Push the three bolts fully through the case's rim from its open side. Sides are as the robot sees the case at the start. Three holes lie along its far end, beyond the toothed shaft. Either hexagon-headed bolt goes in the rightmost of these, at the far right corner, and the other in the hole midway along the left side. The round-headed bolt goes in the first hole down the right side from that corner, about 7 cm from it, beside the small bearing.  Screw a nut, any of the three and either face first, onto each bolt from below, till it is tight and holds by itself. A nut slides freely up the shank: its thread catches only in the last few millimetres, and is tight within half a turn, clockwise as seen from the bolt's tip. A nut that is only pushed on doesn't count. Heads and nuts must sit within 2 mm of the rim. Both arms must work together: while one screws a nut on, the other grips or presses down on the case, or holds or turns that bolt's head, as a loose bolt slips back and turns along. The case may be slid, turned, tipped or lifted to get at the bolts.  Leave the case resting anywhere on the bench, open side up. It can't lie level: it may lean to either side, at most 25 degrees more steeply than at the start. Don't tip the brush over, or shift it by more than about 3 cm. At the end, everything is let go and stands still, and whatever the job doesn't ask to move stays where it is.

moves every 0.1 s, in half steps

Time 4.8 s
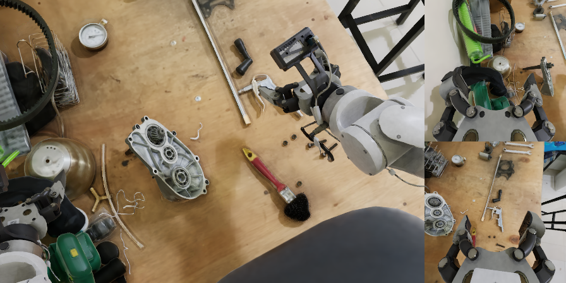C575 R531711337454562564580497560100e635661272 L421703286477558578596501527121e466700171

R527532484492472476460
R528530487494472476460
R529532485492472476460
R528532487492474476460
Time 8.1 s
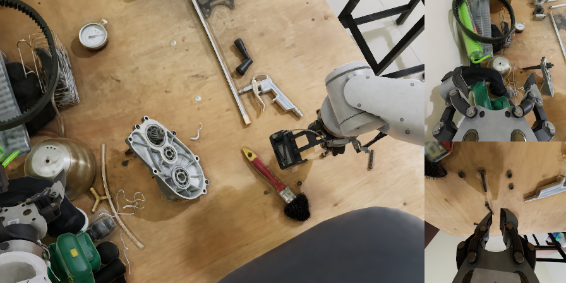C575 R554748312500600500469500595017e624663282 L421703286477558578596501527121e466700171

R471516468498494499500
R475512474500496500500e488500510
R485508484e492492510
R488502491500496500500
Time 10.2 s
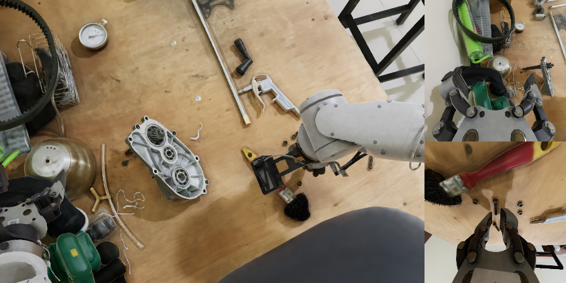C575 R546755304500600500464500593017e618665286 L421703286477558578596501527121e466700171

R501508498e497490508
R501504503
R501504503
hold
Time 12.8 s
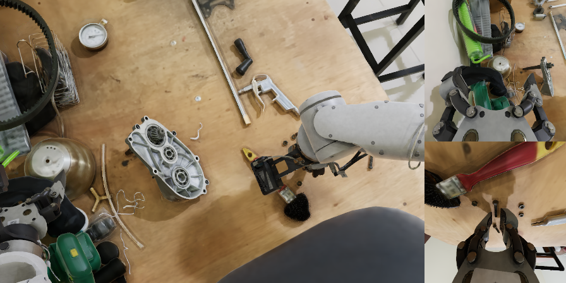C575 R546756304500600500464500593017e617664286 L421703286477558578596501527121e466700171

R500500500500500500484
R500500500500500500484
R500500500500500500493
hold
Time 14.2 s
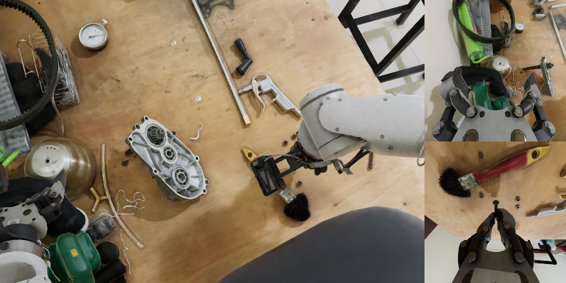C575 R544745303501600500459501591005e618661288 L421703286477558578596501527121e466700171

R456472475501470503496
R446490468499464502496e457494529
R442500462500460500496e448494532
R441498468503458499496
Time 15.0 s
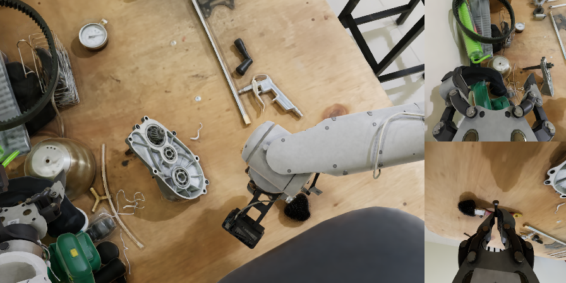C575 R523744288500600499418501557005e599662296 L421703286477558578596501527121e466700171

R451506476502464501496
R457512478502470501496
R473524482500480500496e455492511
R482530485500488500496e462486510
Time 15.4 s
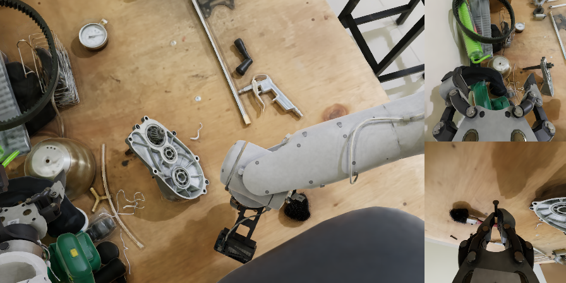C575 R516747283499600499409500541005e590660299 L421703286477558578596501527121e466700171

R494520500503492499496
R496516499
R499518502
R503520499e485486507
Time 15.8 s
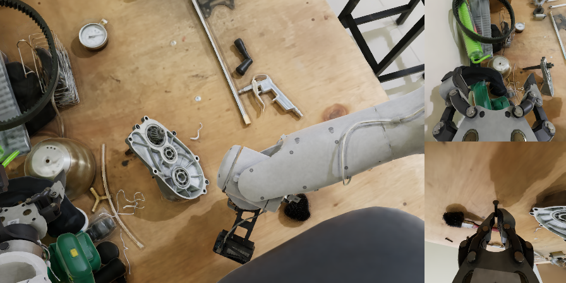C575 R515752283499600499408500539005e587660299 L421703286477558578596501527121e466700171

R503518499e481480510
R500512506
R501508504
R499510502
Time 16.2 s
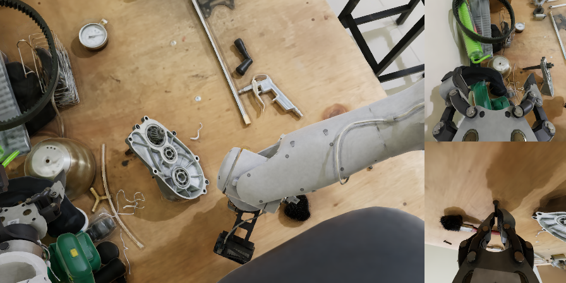C575 R515755283500600500408500538005e585658300 L421703286477558578596501527121e466700171

R500514500e485488505
R501510498e483482506
R502502505503500499514
R501500504501500498512
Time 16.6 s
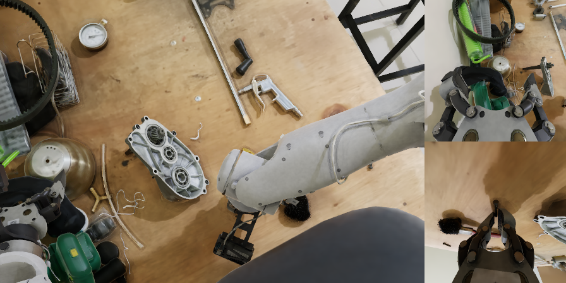C575 R515756283500600500408500538007e583656301 L421703286477558578596501527121e466700171

R501500503500500500508
hold
hold
hold
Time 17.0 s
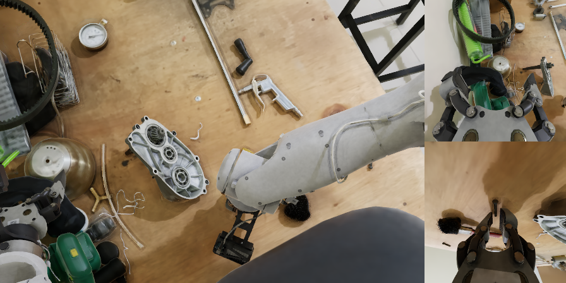C575 R514756283499600500408500538015e583656301 L421703286477558578596501527121e466700171

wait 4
R502460501
R502422501
R507420511499508504500
R521438518497516508500
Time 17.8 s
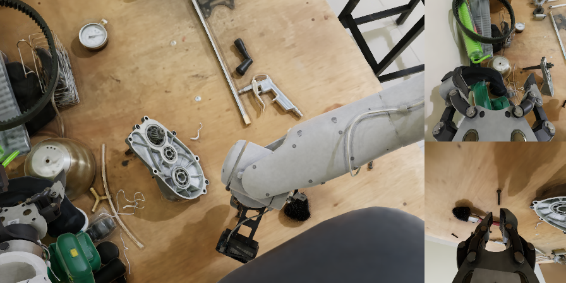C575 R517745283500600498409500542015e588650302 L421703286477558578596501527121e466700171

R547466523493528508500e573464497
R559484526490536509500e588474487
R570496530491538507500
R571498528490538509500
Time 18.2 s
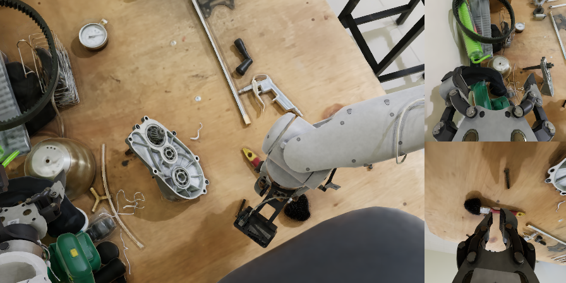C575 R529742287492599492422499562015e605645300 L421703286477558578596501527121e466700171

R543498518494522504500
R543500516494522504500
R548500515491528507500
R541502517494522504500
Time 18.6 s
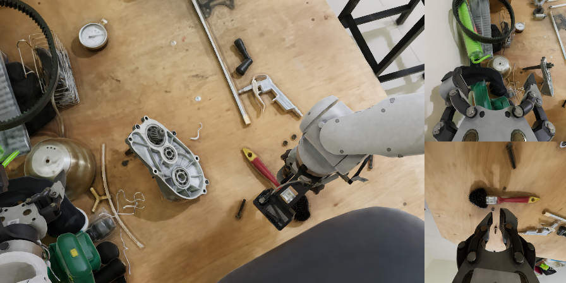C575 R538742291487599489434500575015e617644294 L421703286477558578596501527121e466700171

R529512513497516503500
R524520509496516505500
R524520509497514503500
R512520507499506502500
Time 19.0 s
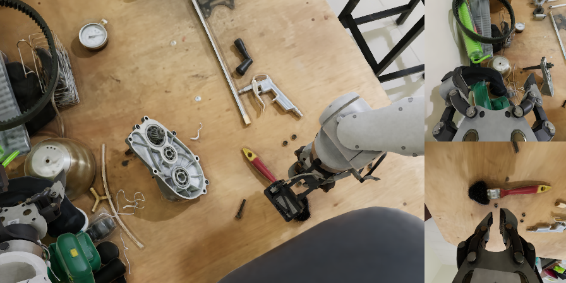C575 R543745292483598488441500581015e622645291 L421703286477558578596501527121e466700171

R503522503
R502520501
R500516500
R497514501500502500500
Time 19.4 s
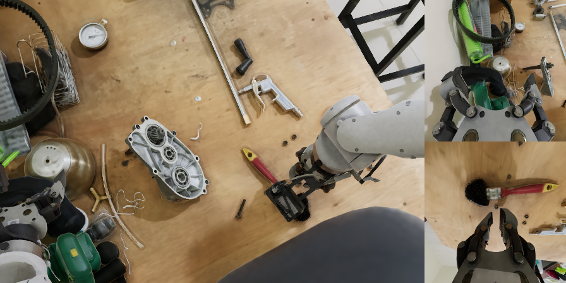C575 R544749293483598488442500581015e622646291 L421703286477558578596501527121e466700171

R497514501
R497514501
R497512501
R497506501
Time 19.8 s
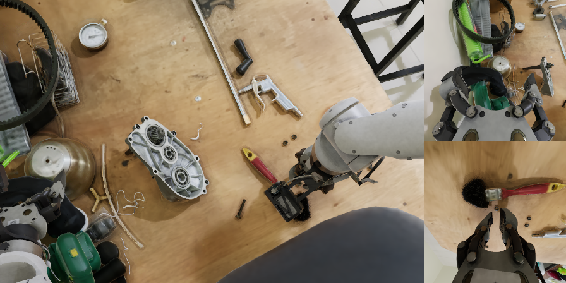C575 R544752292483598488442500582015e621647291 L421703286477558578596501527121e466700171

R496502501
R495500502
R495500502
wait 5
R499504502
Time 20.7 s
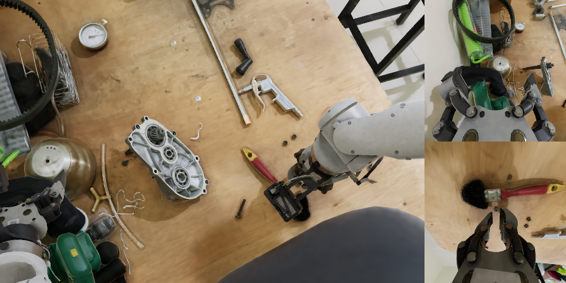C575 R543752293483598488442500581015e620647291 L421703286477558578596501527121e466700171

R500510500
R502512501
R503514499
R503516499
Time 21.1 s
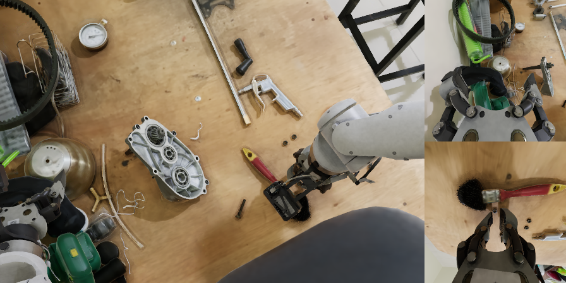C575 R543754293483598489442499582015e620648292 L421703286477558578596501527121e466700171

R503514497
R503508497498500499485
R503504497498500499485
R503502499498500499491
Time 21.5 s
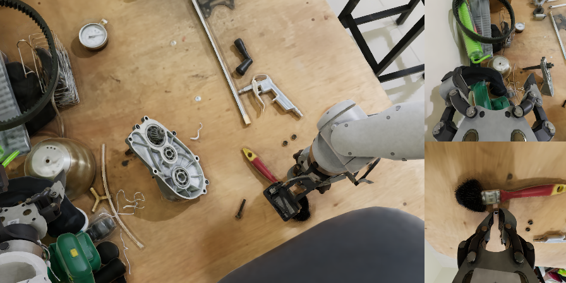C575 R543756293483598488442500582010e619649292 L421703286477558578596501527121e466700171

R503502497500500500491
R503502497500500500491
hold
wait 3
R501462498
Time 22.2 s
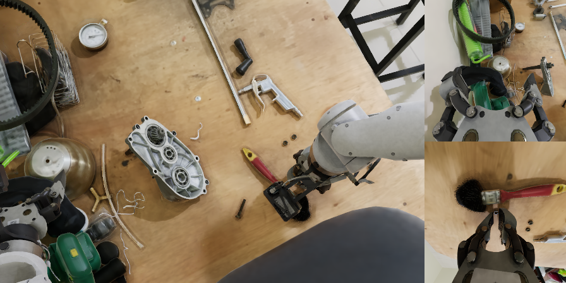C575 R543756293482598488442499582010e619649292 L421703286477558578596501527121e466700171

R501422498
R473414499
R451430493
R435462479
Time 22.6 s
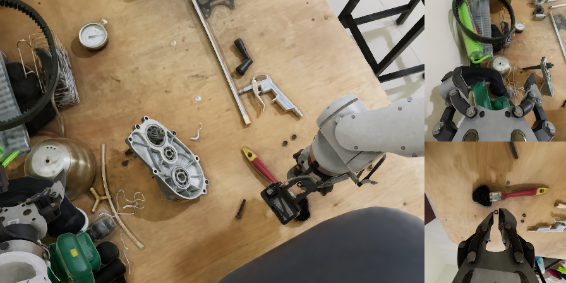C575 R540742289484598487443501582010e620645292 L421703286477558578596501527121e466700171

R427484473
R425494466
R447496476
R446496478
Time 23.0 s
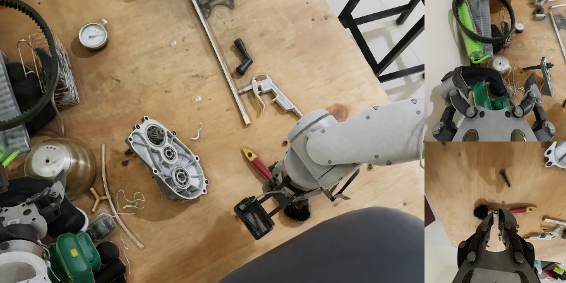C575 R529742284483598488442501582010e611647297 L421703286477558578596501527121e466700171

R437498475
R425496466
R449496477
R446496478e455522507
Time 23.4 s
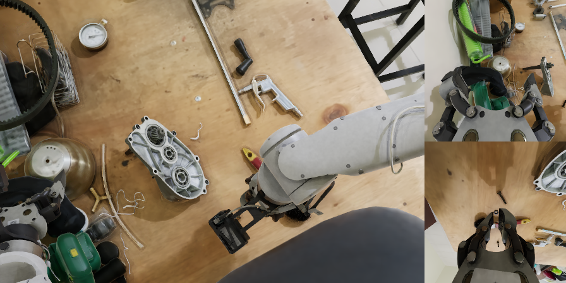C575 R518742278484598488442500582010e600650300 L421703286477558578596501527121e466700171

R437498475e442528509
R424496464
R448496475
R447502476
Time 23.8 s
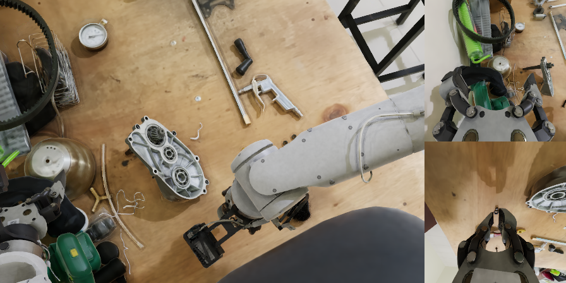C575 R507743273483598488442500582010e590654301 L421703286477558578596501527121e466700171

R441508474
R448506475
R469518487
R482530496
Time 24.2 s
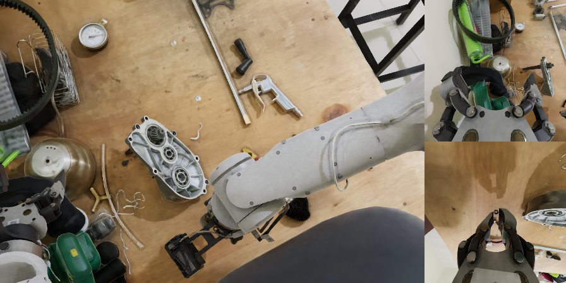C575 R500747269483598488442500581010e582658301 L421703286477558578596501527121e466700171

R490526498
R494520500
R493518502
R496518501
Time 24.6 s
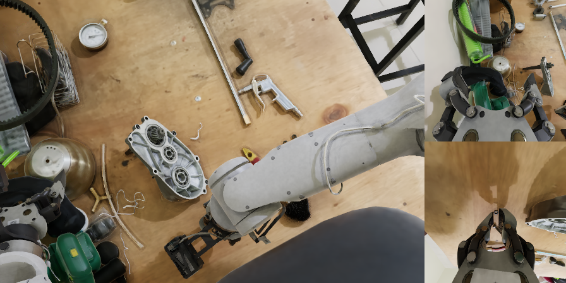C575 R500752269483598488442500582010e580660300 L421703286477558578596501527121e466700171

R496514501
R495512502
R493510502
R494508500
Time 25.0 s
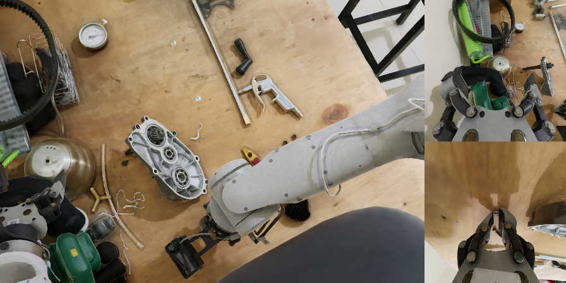C575 R500755269483598488442500582010e580661299 L421703286477558578596501527121e466700171

R496510501
R495506502
R495500502500500500514
R495500502500500500510
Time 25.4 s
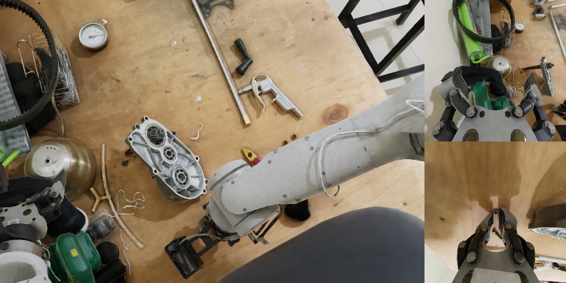C575 R499756269483598488442500581015e579662299 L421703286477558578596501527121e466700171

R497500501500500500507
R496498501
R496498501
hold
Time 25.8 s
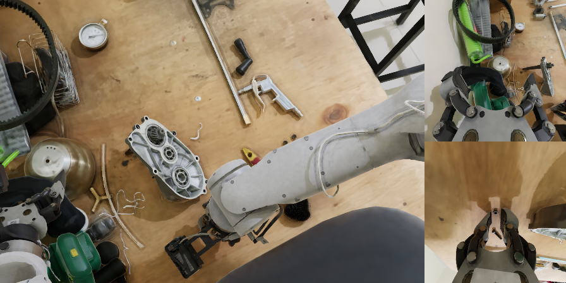C575 R499756269483598488442500581019e579662299 L421703286477558578596501527121e466700171

hold
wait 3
R497470501 L529504508497508501460
R498444499 L558508517494516504460
R496430505 L571508522494520506460
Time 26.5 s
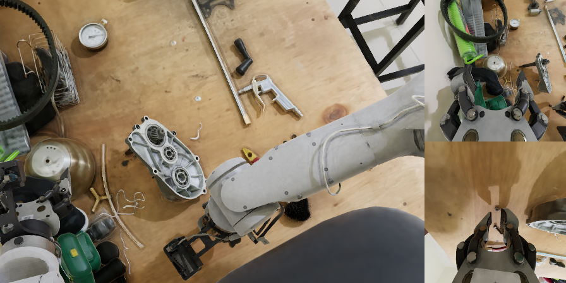C575 R500749268484598487442501581019e580659300 L428704288481560578598504521083e466700171

R501438515504498506500 L571508522494520504460
R504444523506496506500 L571508522494520504460
R510448525506494506500 L569508521494518506460
R516456533509488512500 L569508521494518506469
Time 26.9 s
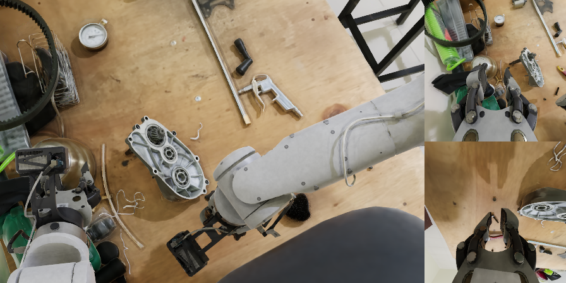C575 R501739272480597489438496578019e586654302 L442706292489563577599508507027e466700174

R523466542512486515500 L573508520492520504483
R528472546512486513500 L571510522492520504494
R532474546510486512500 L571508522494520504500
R531472550512486515500 L571508522494520504500
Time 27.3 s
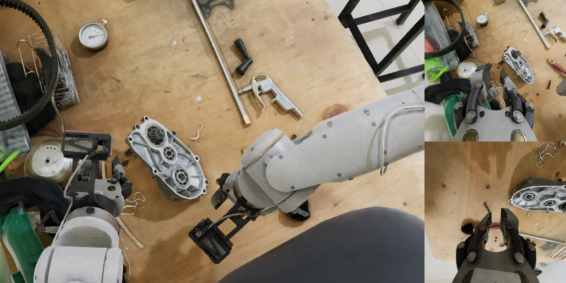C575 R506733280471595494430483570019e598649301 L457708296498567574599511493016e465700178

R531474550512486515500 L571508522494520504500
R532474548512484513500 L571508522494520504500
R532474548512484513500 L571508522494520504500
R532474548512486515500 L571508522494518504500
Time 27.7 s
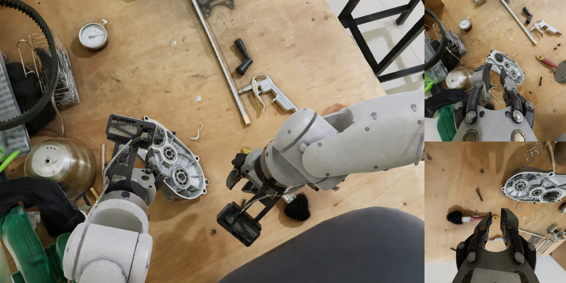C575 R510729288462593497425472559019e609645298 L469709299505570571597513480016e466701183

R533474550512486515500 L572510520494518506500
R535474551512486515500 L573510520494520506500
R532474548510488514500 L568508518494520504500
R533472550512486515500 L567510516492522504500
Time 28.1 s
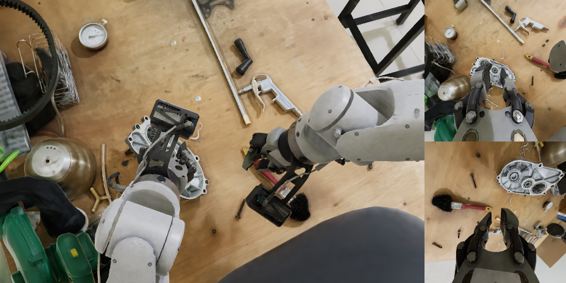C575 R516724296452588498422459548019e621642292 L483712303512573567593516467016e467700190

R536470558515482516500 L571514511492524505500
R533476550512488513500 L554510509494518504500
R533478550510488512500 L552514502494520504500e492494527
R533470555513482517500 L558520500492524505500e490494528
